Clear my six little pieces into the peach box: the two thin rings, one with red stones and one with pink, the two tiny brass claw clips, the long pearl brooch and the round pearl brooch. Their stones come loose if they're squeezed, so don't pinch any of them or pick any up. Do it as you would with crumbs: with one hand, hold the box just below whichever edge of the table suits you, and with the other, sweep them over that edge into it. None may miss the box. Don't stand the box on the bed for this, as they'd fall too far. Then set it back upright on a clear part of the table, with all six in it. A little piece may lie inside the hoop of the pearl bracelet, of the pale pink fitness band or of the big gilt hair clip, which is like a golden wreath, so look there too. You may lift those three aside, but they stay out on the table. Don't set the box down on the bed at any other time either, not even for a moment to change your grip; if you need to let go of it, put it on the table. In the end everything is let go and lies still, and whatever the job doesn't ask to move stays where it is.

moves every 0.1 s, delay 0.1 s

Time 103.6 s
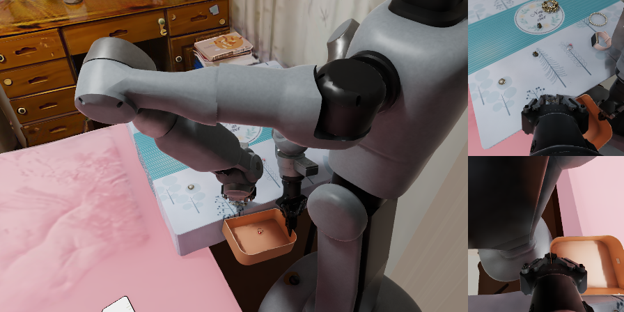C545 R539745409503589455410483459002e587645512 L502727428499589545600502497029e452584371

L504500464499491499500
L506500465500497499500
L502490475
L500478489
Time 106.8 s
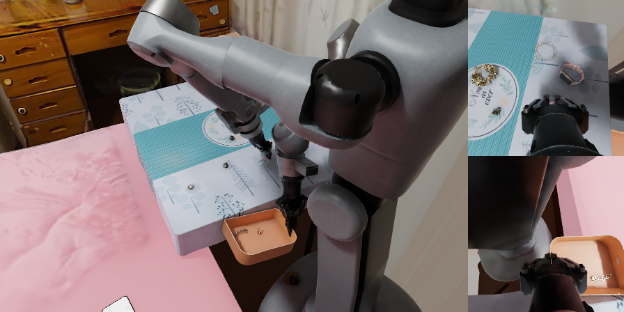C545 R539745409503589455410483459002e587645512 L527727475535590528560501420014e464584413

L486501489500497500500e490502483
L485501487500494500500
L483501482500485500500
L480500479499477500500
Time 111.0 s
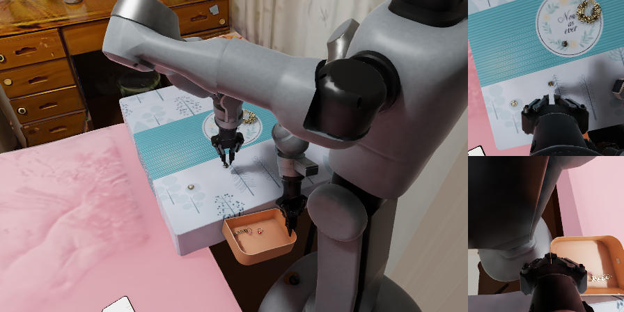C545 R539745409503589455410483459002e587645512 L493718458497600509598501521014e459578399

L494512533e512505531
L494518529e513507531
L493519516
L495516508
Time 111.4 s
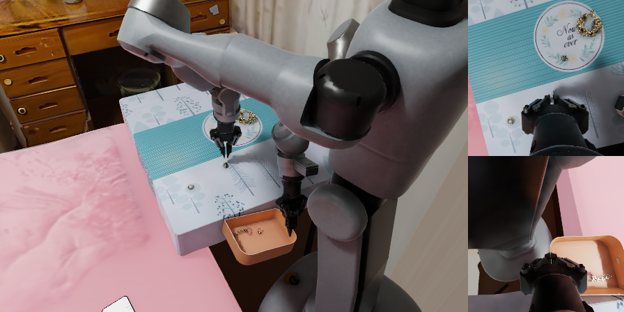C545 R539745409503589455410483459002e587645512 L491723469497599510598501520009e462580408

L499511500
L500507498e505499508
L502504493e504495505
L501501490
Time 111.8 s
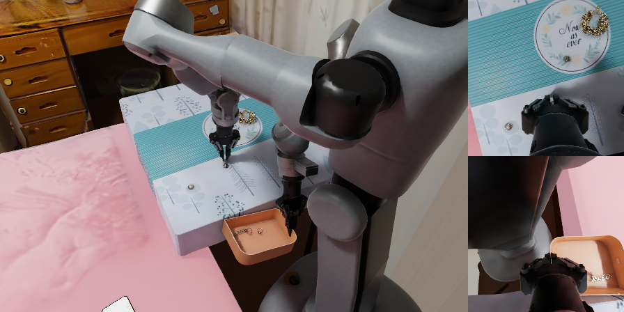C545 R539745409503589455410483459002e587645512 L491727470497600509598501521009e463582410

L504500483
L505500478
L508500472499499500500
L509500468
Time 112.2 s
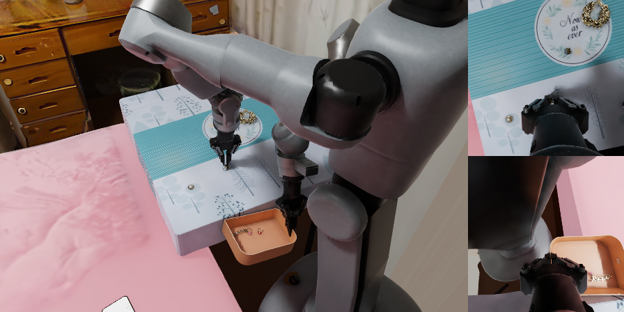C545 R539745409503589455410483459002e587645512 L492727463496599510598501521009e462580408

L511500463499499499500
L512500461499499499500
L513500461500499500500
L513499461
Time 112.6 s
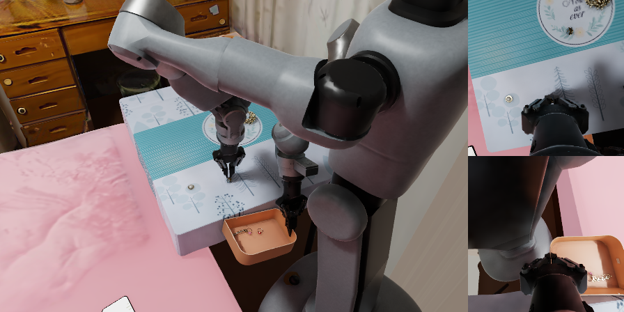C545 R539745409503589455410483459002e587645512 L494727450496599509597502524009e459579401

L514499460499499499500
L513500461
L513500461
L513499460
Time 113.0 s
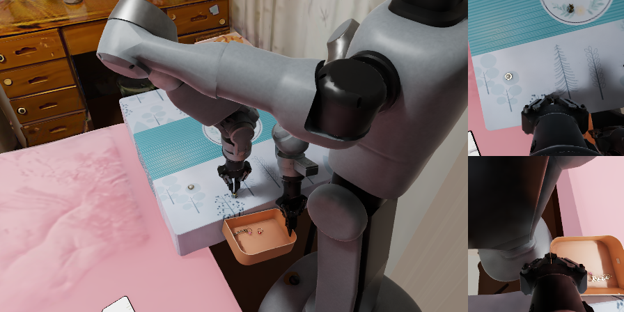C545 R539745409503589455410483459002e587645512 L498727435496599509597502525009e457578393

L513499462
L513499463e494506476
L512499464e494507475
L514500463
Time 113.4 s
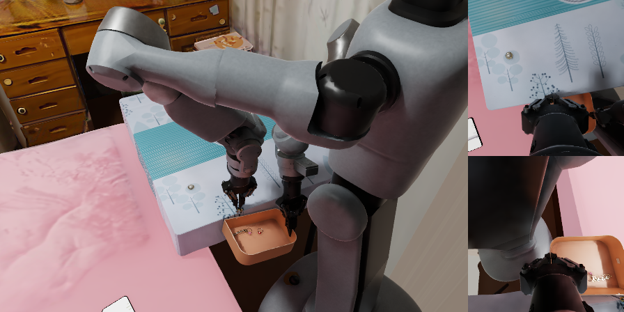C545 R539745409503589455410483459002e587645512 L501727421495599509597502525009e454579385

L511489474
L508479485
L502479507
L501486518
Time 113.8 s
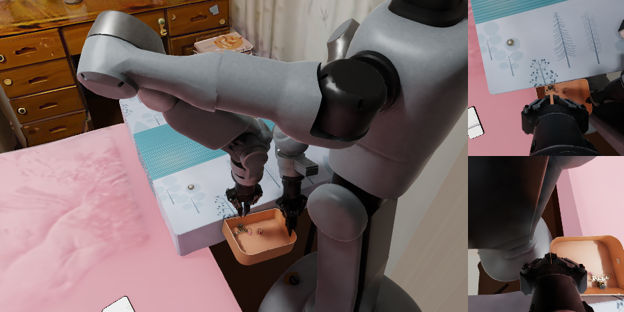C545 R539745409503589455410483459002e587645512 L504722412496600508597501525009e454576379

L497488542503502501500
L493488558505503501500e503498518
L491493568506503501500e503503523
L490498571506503502500
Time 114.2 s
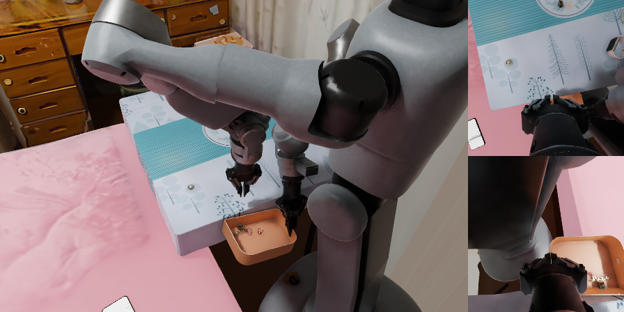C545 R539745409503589455410483459002e587645512 L504717429496599512597501523009e455574385

L492501570506503502500
L491502571506503501500
L491502570506503501500
L490502571506503502500e508515527
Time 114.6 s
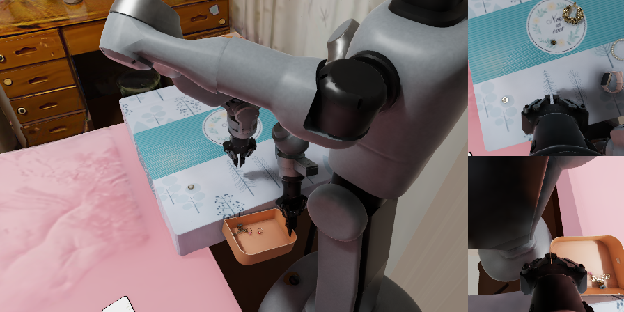C545 R539745409503589455410483459002e587645512 L501717457496598520598501518009e458576398

L491502568506503501500e509516526
L491502567506502501500
L491501551504502501500
L495500536503501501500
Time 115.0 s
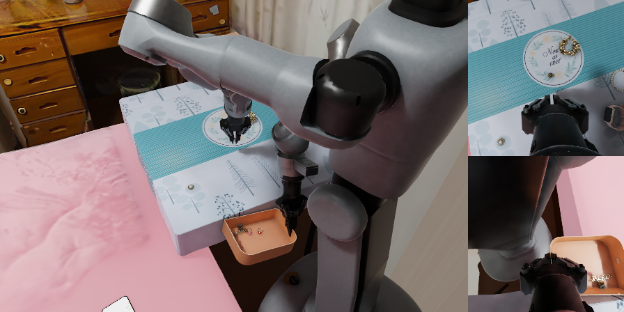C545 R539745409503589455410483459002e587645512 L498718484495596528599501513009e462581408

L496501516
L501501506
hold
hold
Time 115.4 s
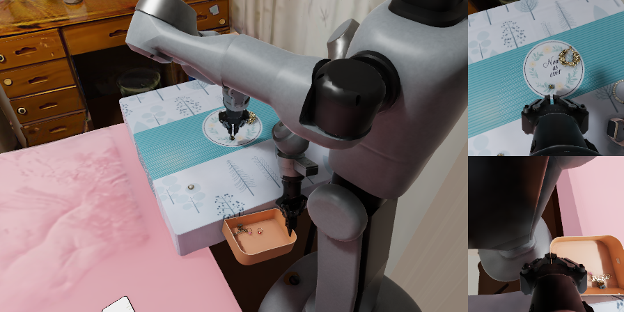C545 R539745409503589455410483459002e587645512 L497718490495595530599501513009e464583412

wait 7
L498502514
L497505528
L495511533
L493517529
L494518518
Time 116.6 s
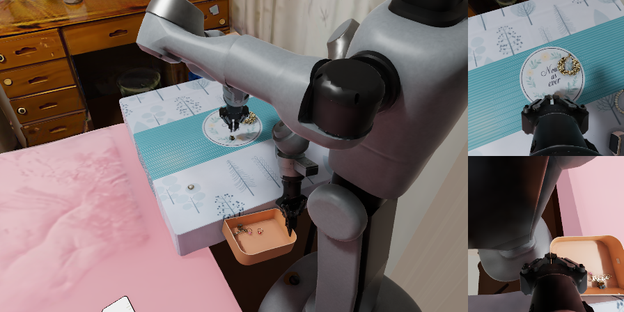C545 R539745409503589455410483459002e587645512 L497721500495595530599501512009e468586418

L495515510
L496510502
L498506498
L499502493499500500500
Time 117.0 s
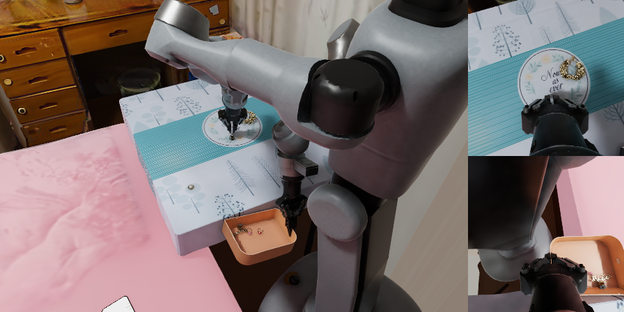C545 R539745409503589455410483459002e587645512 L496726503495595530599501513009e470591421

L500501488497500500500
L501501481496500499500
L501499479496501499500
L501500472494501500500e498488497
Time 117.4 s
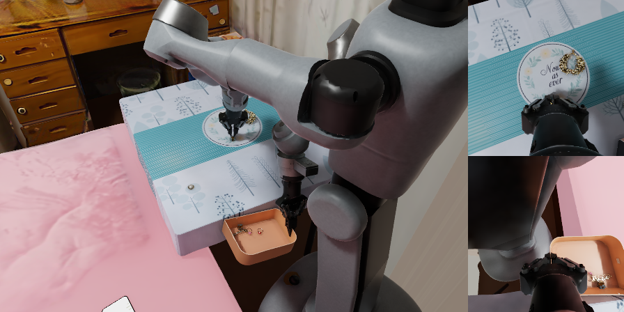C545 R539745409503589455410483459002e587645512 L497727498496596526599501512009e469590420

L504499468493502500500e499486497
L504499464493502499500
L504499461493502499500
L502500460492502500500
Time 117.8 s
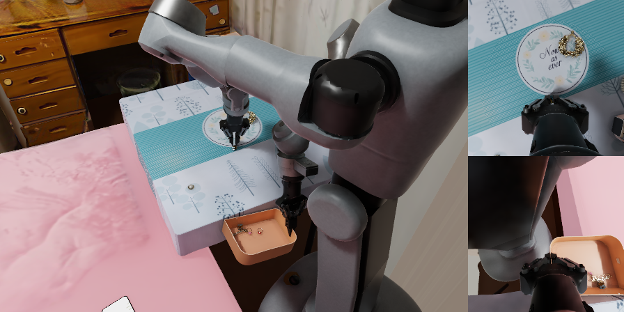C545 R539745409503589455410483459002e587645512 L498727485497598517599501510009e468586418

L504499461492502499500
L503499461496501499500
L502499461e492487485
L504500459e493488485
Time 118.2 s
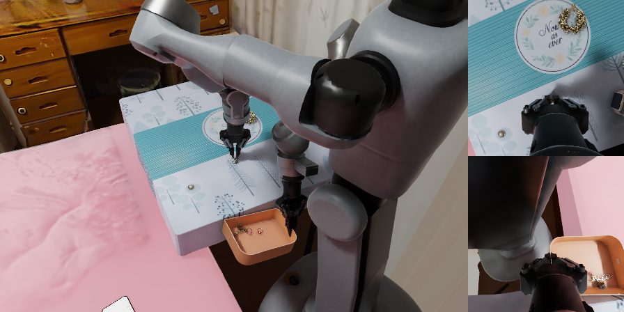C545 R539745409503589455410483459002e587645512 L499727470498600510600501508009e465583413

L505499459499502500500
L504500458
L505499460
L504499460
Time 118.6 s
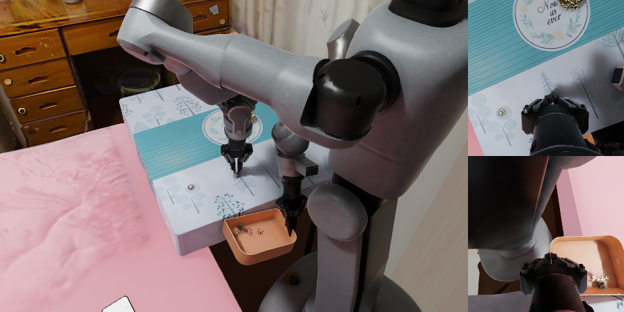C545 R539745409503589455410483459002e587645512 L500727455498600509600501507009e462580407

L504499459
L505499459
L505499459
L505499459
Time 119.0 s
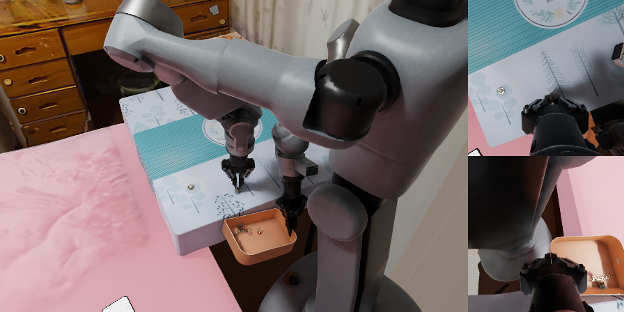C545 R539745409503589455410483459002e587645512 L501727439498600509600501507009e458578398

L504499460
L505499461500499500500
L505499461e493503471
L506499461e493503470
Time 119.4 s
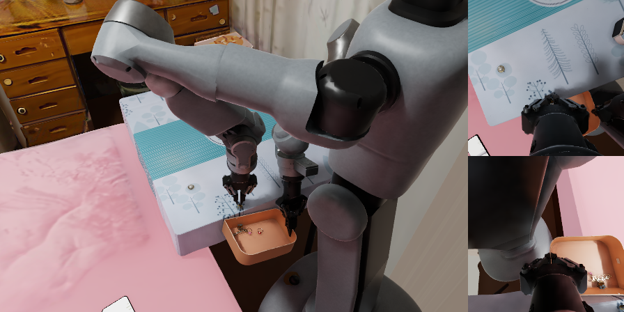C545 R539745409503589455410483459002e587645512 L502727424497599510600502507009e456578389

L506500461
L505489473
L503477486
L492477506502496500500
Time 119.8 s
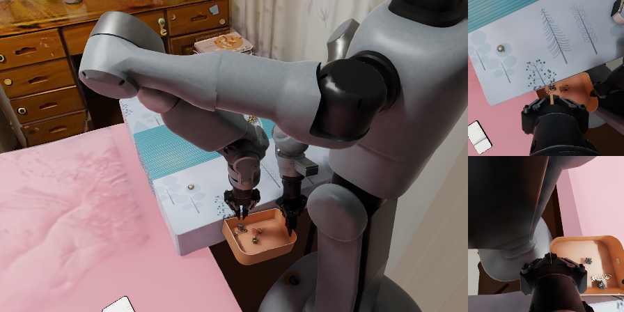C545 R539745409503589455410483459002e587645512 L503723412498600510600502507009e454576378

L484484513502492501500
L468488526506482504500
L457488536510474506500e498506470
L455494536512468508500e496518474
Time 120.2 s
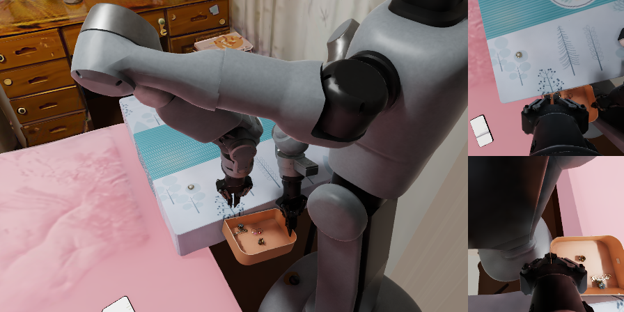C545 R539745409503589455410483459002e587645512 L495718419492599514596504526009e454573373

L459500534513465508500
L463503530513465507500
L461502531513465507500
L471501523509474505500
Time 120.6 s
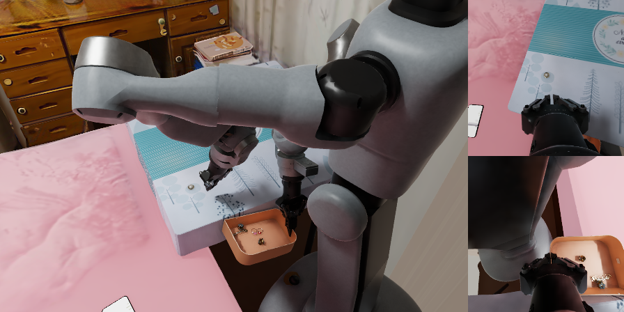C545 R539745409503589455410483459002e587645512 L477717433472593523571504570009e452582368

L480501517506482504500
L490501508503491502500
L497501503
hold
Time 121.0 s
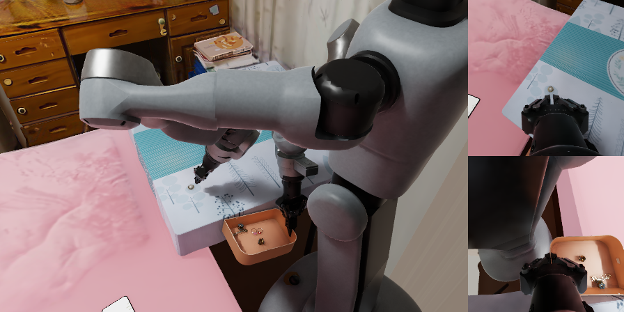C545 R539745409503589455410483459002e587645512 L471718439462590523554501584009e452587371

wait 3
L489502507
L477505514
L471511517
L473517516
